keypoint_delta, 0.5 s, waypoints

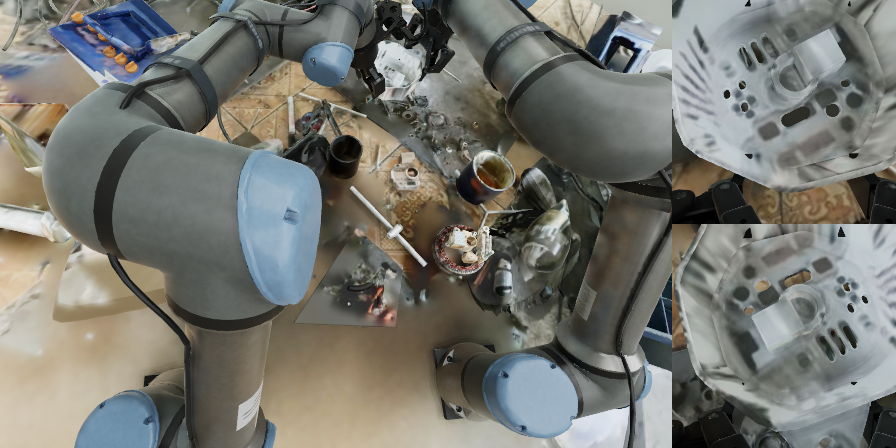R 232 623 659, -35 92 -20, -49 0 87, 72. L 121 619 595, 29 94 17, 50 0 -87, 65. Camera 757, 6 94 34, 100 -7 0

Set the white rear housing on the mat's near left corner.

R515593529499498499497498497 L520592530499500504501500496
